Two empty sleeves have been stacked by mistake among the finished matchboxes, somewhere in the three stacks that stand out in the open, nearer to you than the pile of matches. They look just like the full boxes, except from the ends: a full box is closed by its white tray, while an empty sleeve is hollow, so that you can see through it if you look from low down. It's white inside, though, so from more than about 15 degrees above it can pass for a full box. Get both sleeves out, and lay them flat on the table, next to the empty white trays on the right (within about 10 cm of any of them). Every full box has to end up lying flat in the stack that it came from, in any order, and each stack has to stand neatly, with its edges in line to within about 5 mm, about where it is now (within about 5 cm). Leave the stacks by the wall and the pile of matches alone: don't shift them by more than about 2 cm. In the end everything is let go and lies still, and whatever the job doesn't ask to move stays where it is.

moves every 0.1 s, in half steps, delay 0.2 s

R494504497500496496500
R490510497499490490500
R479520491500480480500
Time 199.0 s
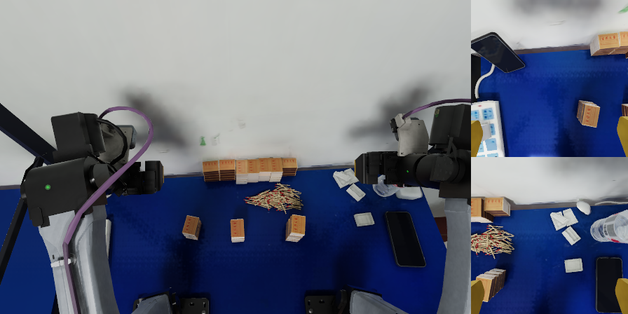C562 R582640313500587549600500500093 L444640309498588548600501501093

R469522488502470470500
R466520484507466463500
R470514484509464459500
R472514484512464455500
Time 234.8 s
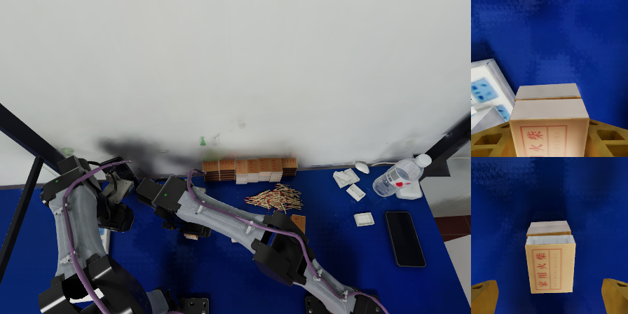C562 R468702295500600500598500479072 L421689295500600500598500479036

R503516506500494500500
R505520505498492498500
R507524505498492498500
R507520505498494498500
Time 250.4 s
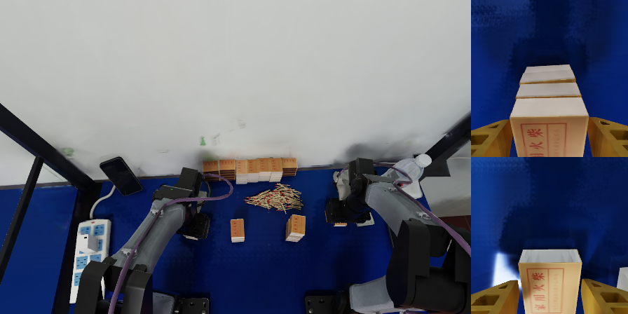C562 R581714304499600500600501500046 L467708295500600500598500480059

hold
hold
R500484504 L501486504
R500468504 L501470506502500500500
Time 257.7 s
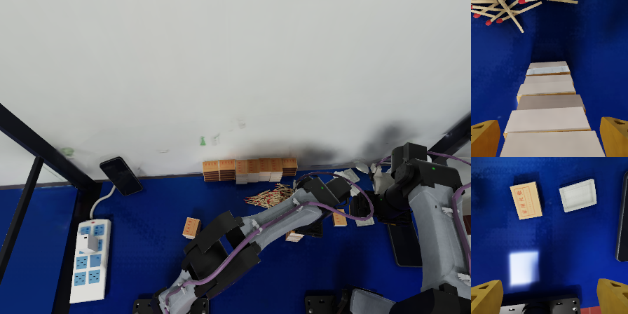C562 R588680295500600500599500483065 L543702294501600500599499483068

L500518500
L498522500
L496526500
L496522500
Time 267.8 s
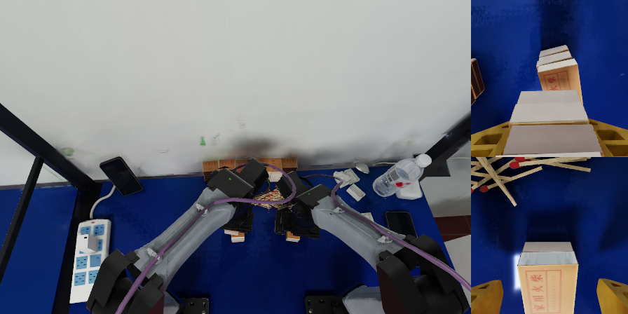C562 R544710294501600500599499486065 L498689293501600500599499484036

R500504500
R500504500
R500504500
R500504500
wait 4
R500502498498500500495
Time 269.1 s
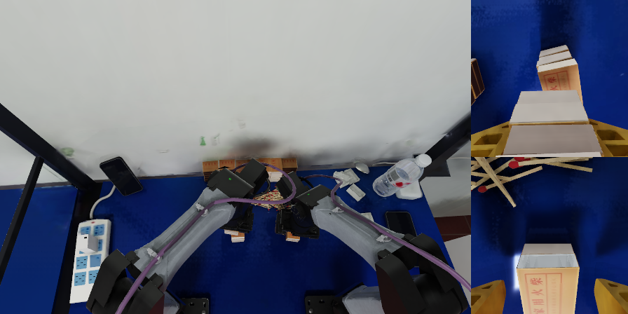C562 R544711294501600500599499486060 L498689293501600500599499484036

R498498500500500502493
R498498500500500502493
R498498500500500502493
R498498500500500502493
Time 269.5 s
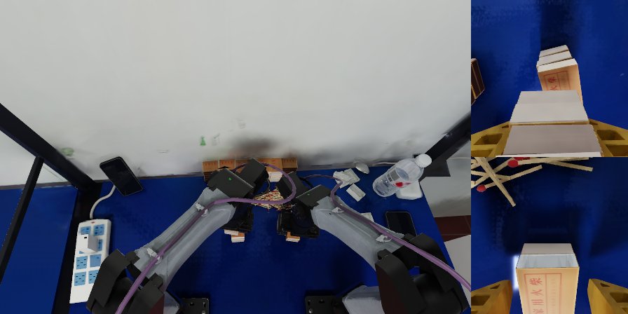C562 R544711294501600499599499487050 L498689293501600500599499484036

R498498500500500502493
R498498500500500502493
R498498500500500502493
R498498500500500502493
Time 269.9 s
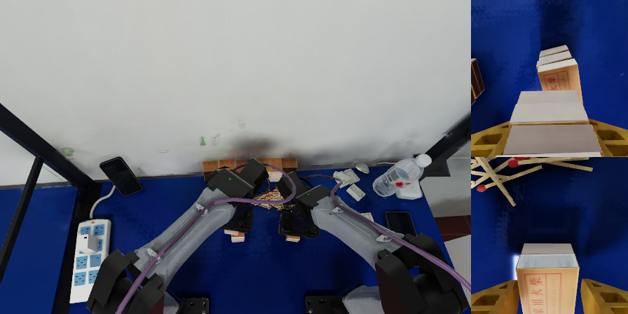C562 R544711294501600499599499487040 L498689293501600500599499484036

R498498500500500502493
R498498500500500502495
R498498500500500500495
R498484500500500500506
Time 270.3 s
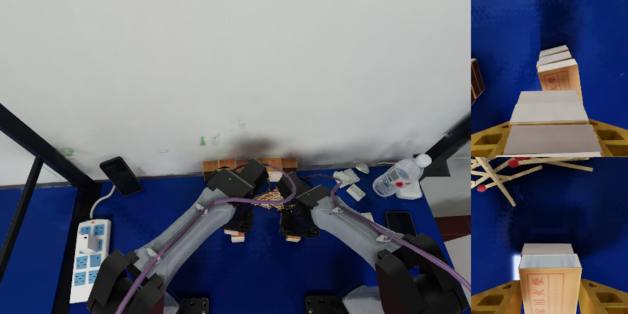C562 R544711294501600499599499487036 L498689293501600500599499484036

R500470502
R513444506504498502500
R525418509506496503500
R551428496504494502500
R573450477498492498500
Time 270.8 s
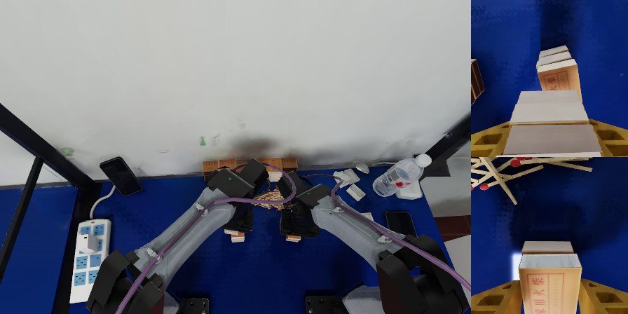C562 R544709294500600500599500488036 L498689293501600500599499484036

R575476461491492495500
R578490455487490494500 L513492506502500498500
R580492458488488497500 L527484511504500497500
R577490465492488497500 L555488511
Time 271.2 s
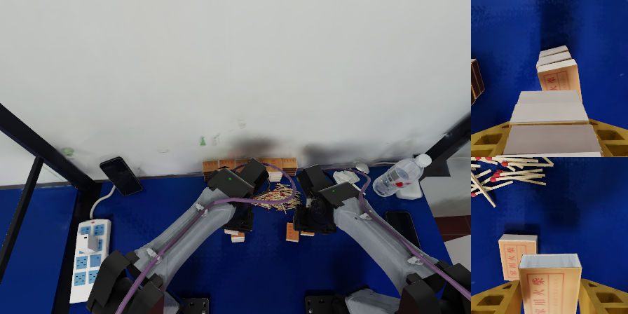C562 R553702295499600503599502489036 L498688293501600500599499484036

R566490468496488500500 L574500507
R554490472496488500500 L576516501496496503500
R552494472496490500500 L577526497491494507500
R554494474496490500500 L575526495489492509500
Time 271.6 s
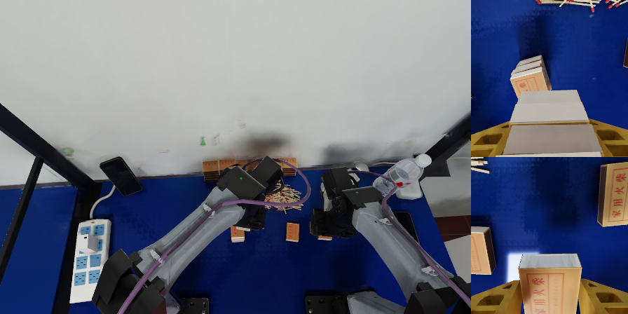C562 R565702292499600501600501491036 L508684295505600505598496481036

R547494476496490500500 L569524494491492509500
R547494480498490498500 L569530494491492509500
R549496482498490498500 L569534493491492509500
R546498484500492498500 L565536496493492509500
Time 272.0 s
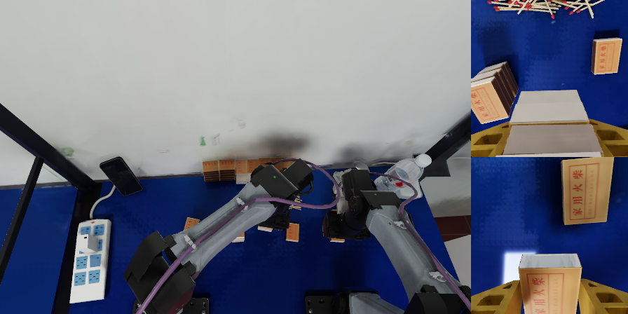C562 R573703291499600501600501493036 L521684294504600503598496480036

R546502486500492498500 L566548500493494505500
R546508490500490498500 L566558504496494503500
R547510494500490498500 L569564509498494502500
R551516496502490498500 L558582505498494504500
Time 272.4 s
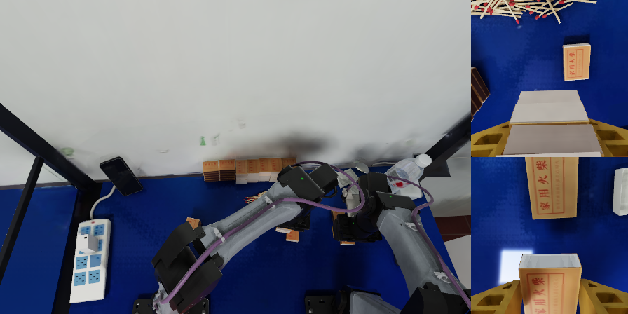C562 R580704288499600499600501495036 L533687294504600502598497481036

R549520496502488498500 L546590504498494502500
R543522495500490498500 L534592504498494504500
R530514500502490498500 L521576507
R524516503502492498500 L512578503
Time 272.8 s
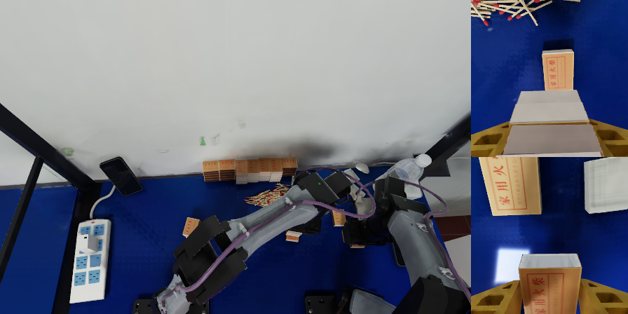C562 R587706287499600499600501498036 L540694293502600501598498482036

R520518502 L506578503
R518522500 L504578500496498503500
R516520500 L504576500495498505500
R516516502 L504572500495498505500
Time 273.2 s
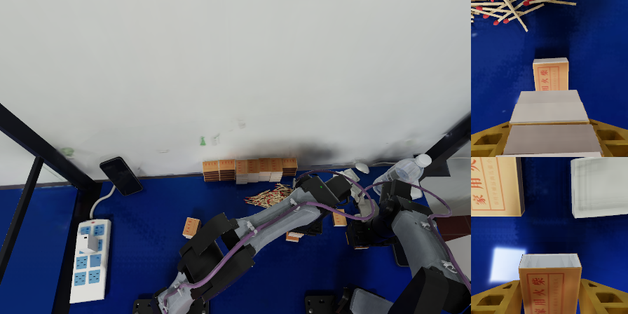C562 R591709287499600499600501502036 L542699294502600501599498483036

R514510502 L502562498
R512512501 L500562498
R508514501 L500562498498498504500
R508516501 L500564498
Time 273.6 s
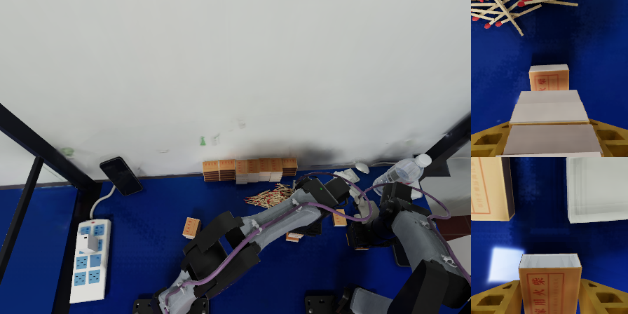C562 R592711287499600500600501503036 L543703294502600501599498483036

R508510501 L498560498
R508504501 L498554498
R504502502 L498550498
R500500502500504498500 L496550498
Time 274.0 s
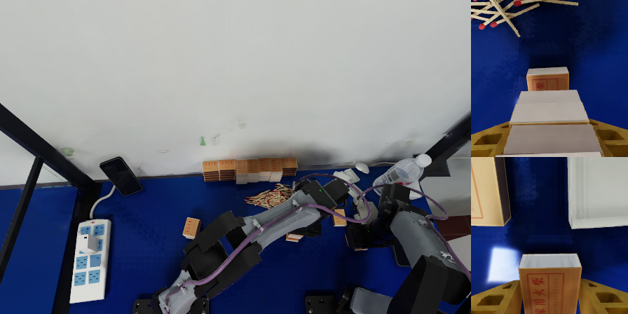C562 R592713287499600500600501503036 L543705294502600501599498483036

L496550498495498505500
L494550497495498505500
L494550497495498505500
L494550497495498505500
L496548498495498505500
L494548497495498505500
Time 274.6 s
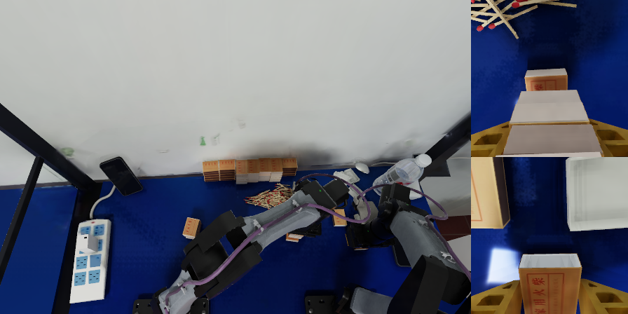C562 R592713287499600500600501503036 L543705294503600502599498483036

L494542497
L496532498
L498528498
L498528498
